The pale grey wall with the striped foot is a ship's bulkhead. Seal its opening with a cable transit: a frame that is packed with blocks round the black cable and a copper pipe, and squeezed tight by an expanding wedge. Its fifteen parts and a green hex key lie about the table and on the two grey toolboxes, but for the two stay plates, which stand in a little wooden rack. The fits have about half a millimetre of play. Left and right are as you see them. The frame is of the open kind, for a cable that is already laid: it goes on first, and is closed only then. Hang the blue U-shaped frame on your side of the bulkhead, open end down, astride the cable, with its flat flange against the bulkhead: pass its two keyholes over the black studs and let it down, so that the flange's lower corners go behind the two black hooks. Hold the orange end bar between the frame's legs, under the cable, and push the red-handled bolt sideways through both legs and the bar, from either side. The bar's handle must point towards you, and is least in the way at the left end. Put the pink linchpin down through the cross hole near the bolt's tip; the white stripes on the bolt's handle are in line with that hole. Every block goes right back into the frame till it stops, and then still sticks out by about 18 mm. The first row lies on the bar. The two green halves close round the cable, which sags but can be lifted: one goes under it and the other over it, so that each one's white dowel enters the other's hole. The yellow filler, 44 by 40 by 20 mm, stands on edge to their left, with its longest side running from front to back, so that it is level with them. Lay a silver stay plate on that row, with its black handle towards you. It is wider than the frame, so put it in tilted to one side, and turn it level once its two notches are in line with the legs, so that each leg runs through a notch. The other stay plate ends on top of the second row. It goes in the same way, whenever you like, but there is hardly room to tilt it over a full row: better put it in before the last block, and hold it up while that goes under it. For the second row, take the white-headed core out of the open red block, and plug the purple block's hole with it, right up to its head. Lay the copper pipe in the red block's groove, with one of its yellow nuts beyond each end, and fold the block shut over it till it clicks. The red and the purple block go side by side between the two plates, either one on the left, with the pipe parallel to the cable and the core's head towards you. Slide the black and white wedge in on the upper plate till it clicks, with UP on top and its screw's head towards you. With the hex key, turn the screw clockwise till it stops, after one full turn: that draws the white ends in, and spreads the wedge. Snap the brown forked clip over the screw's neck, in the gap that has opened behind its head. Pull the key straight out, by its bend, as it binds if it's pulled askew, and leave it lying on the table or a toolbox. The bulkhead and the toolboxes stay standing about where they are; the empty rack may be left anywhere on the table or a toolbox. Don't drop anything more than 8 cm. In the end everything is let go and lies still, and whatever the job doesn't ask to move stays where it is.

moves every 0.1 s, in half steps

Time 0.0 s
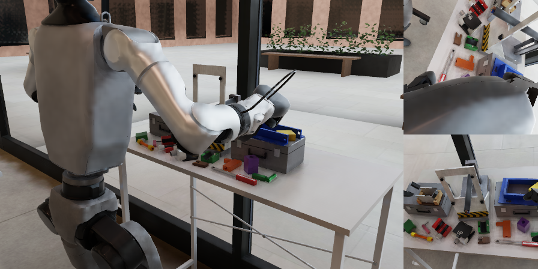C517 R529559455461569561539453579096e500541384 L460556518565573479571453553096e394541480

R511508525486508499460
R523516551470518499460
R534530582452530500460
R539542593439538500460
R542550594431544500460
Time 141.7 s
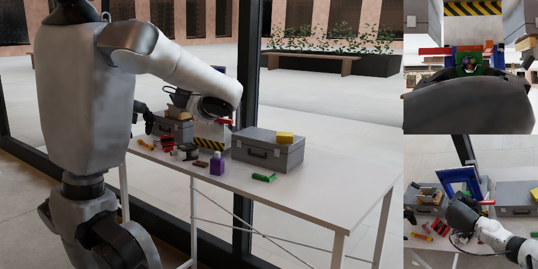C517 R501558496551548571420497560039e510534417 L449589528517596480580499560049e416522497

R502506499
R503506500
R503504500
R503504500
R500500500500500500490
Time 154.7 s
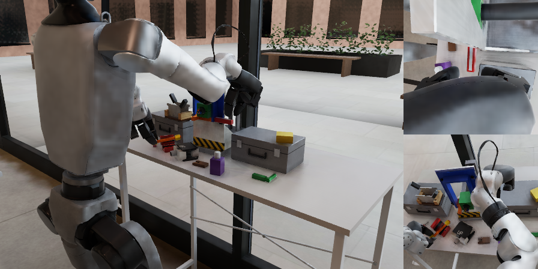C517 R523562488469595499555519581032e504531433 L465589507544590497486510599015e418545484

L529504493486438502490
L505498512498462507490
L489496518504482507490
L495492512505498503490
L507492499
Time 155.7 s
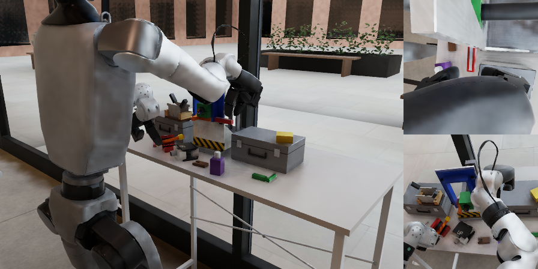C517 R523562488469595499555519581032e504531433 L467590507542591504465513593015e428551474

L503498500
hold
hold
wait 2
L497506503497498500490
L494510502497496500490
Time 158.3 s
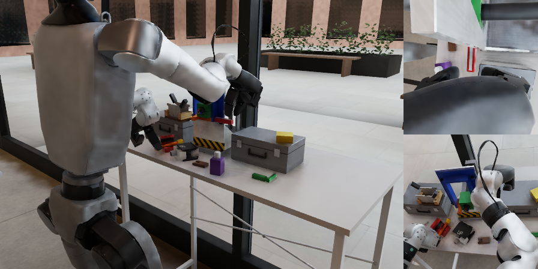C517 R523562488469595499555519581032e504531433 L466594508542591503462514592017e429551473

L500500500500500500517
L500500500500500500511
L500500500500500500508
L500500500500500500507
L500500500500500500506
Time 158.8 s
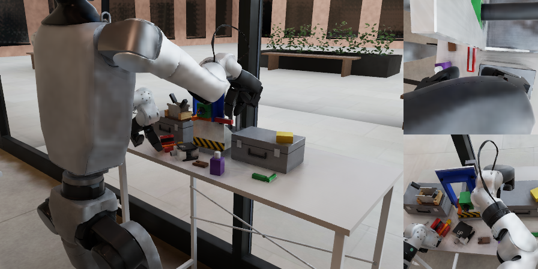C517 R523562488469595499555519581032e504531433 L466594508542591503462514592025e429551473

L500500500500500500505
L500500500500500500505
L493484501
L487466501
L484458509512518492500
L485460516524536487500
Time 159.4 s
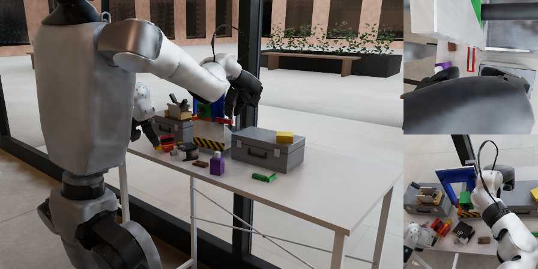C517 R523562488469595499555519581032e504531433 L462589510543590506466510594026e425551474

L488474526538558486500
L505486524539570484500
L509498532543574489500
L513504531542576490500
L518508532540576491500
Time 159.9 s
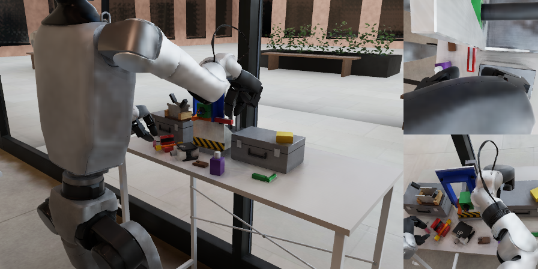C517 R523562488469595499555519581032e504531433 L461588517553584507516482597026e409545483

L519504540542578493500
L526500536541578496500
L526498536543576497500
L529498525538566498500
L527496519533558501500
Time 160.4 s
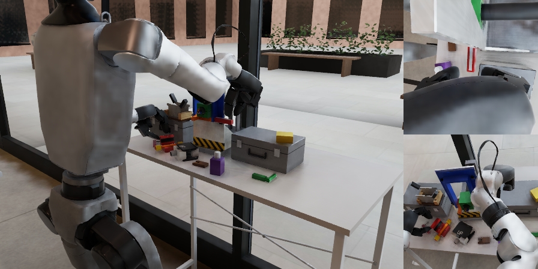C517 R523562488469595499555519581032e504531433 L468588522559581501558457569026e410541487

L514498509520534501500
L499498511508514501500
L494496511
L495494512
L496492514
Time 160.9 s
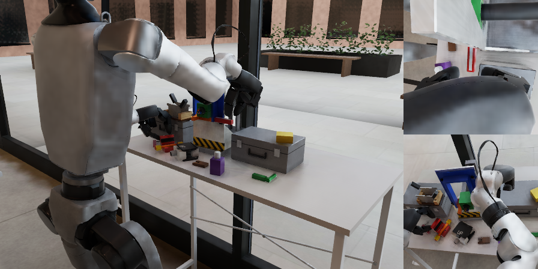C517 R523562488469595499555519581032e504531433 L470588522558581497569453555026e414541487

L496492514
L498494513
L498494510
L498496507
hold
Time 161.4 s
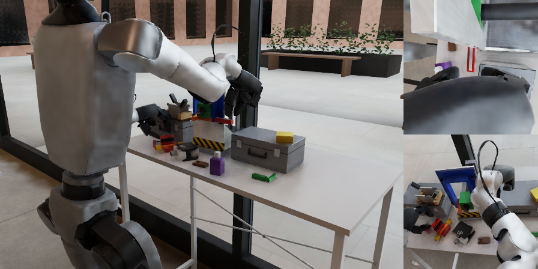C517 R523562488469595499555519581032e504531433 L470588524559581498568452556026e414541487

hold
hold
L500506500500498500473
L500512500500498500473
L499514498501498502482
L499514498501498502500
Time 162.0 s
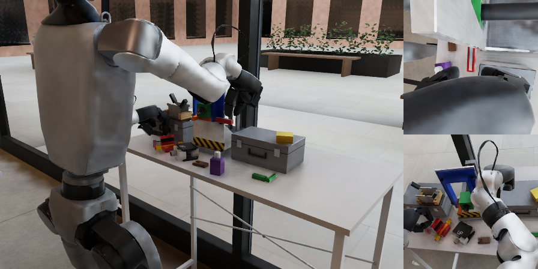C517 R523562488469595499555519581032e504531433 L470589524559581499567452557000e416542487

L499516496
L504514489
L504508486
L505504485
L501502483
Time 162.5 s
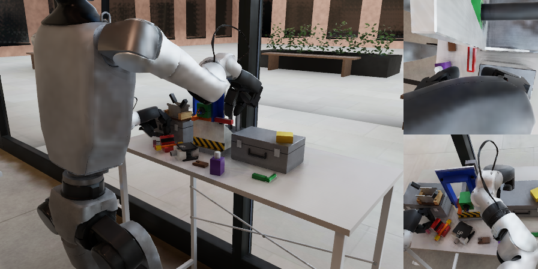C517 R523562488469595499555519581032e504531433 L471589523559580501566451557000e416543486

L500498484
L501498486
L504498483
L503498482
L501498483
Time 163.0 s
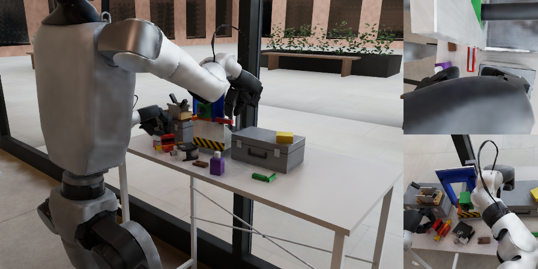C517 R523562488469595499555519581032e504531433 L472588521559581501567451556000e413542487

L504498483
L504500483
L502500485
L503502482
L503502482
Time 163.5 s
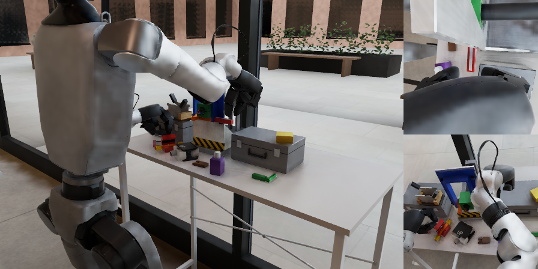C517 R523562488469595499555519581032e504531433 L473587518559581501567451556000e412542487

L503502482
L503504482
L503506482
L504508483
L506510479
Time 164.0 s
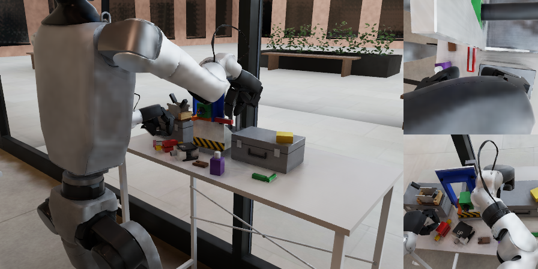C517 R523562488469595499555519581032e504531433 L474586516559581501566451557000e412542486

L504510478
L503508479
L506510479
L507512478
L504512480
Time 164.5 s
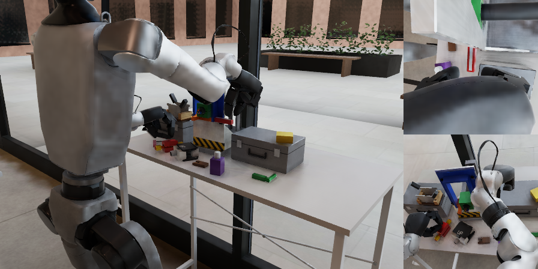C517 R523562488469595499555519581032e504531433 L475587513559581501566451557000e412543486

L499514487
L499518490
L498520491
L498516494
L495514494
